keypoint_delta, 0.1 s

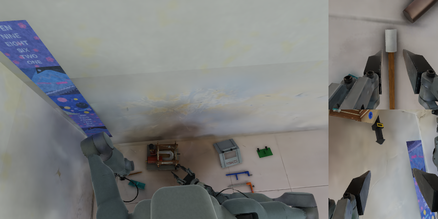R 58 1256 192, -69 37 62, -70 -14 -70, 55. L -309 1535 191, -22 97 -5, -22 0 98, 25. Camera 1572, -1 91 41, 100 1 0

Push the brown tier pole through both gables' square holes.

R500500500503501503497500497 L469486493531505501530505510
